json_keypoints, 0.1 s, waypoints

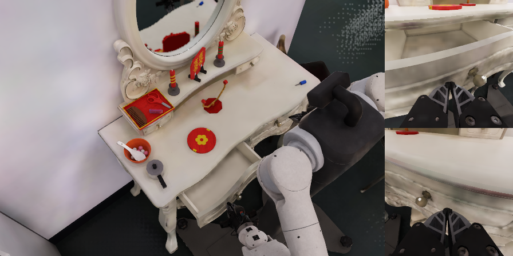R 229 -280 73, 79 29 -54, 34 -94 0, 0. L 113 231 58, 79 -29 -54, -34 -94 1, 0. Camera -124 614 1357, 41 -33 -85, -63 -77 0
{"right": {"points": [133.6, -315.2, 137.8, 225.3, -271.1, 73.4, 232.1, -289.9, 73.4]}, "left": {"points": [17.9, 266.3, 123.0, 109.2, 221.6, 58.5, 116.1, 240.4, 58.3]}}

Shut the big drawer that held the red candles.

{"right": {"points": [132.9, -315.2, 136.8, 225.0, -271.2, 73.1, 231.9, -289.9, 73.1]}, "left": {"points": [41.8, 267.6, 124.3, 134.1, 222.8, 61.2, 141.0, 241.5, 61.1]}}
